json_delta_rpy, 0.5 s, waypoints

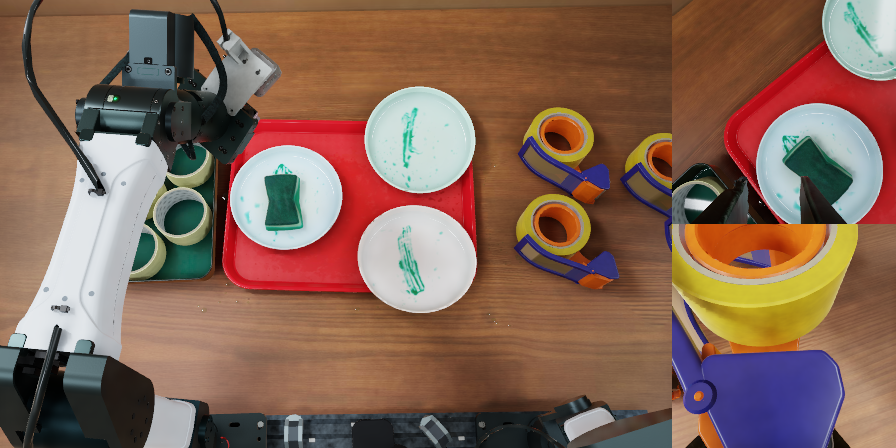R 179 -473 138, 58 -16 -80, -30 -95 -3, 39. L 399 164 246, 47 -33 -82, -66 -75 -8, 25. Camera 27 36 890, 33 1 -94, 0 -100 -2

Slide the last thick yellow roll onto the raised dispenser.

{"right": {"position": {"x": -26.7, "y": 6.5, "z": -64.2}, "rotation": {"roll": -1.9, "pitch": -6.0, "yaw": -3.1}, "grip": 0.00}, "left": {"position": {"x": -0.2, "y": -0.3, "z": -0.2}, "rotation": {"roll": -0.1, "pitch": 0.0, "yaw": -0.1}, "grip": 0.28}}
